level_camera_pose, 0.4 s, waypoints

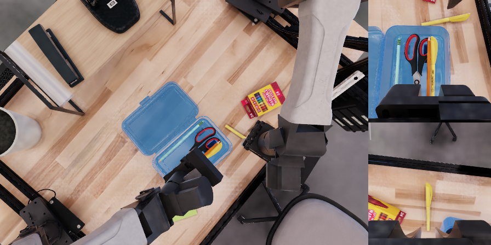R 179 651 3, 9 99 -7, -56 -1 -83, 26. L 5 685 -105, 37 87 32, 67 0 -74, 5. Camera 723, 1 100 6, 100 -1 0
R545663251509599493444499417026 L501671224537587532567500426005

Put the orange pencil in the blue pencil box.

R545671251509599493443500418032 L502673223536587533567500426000
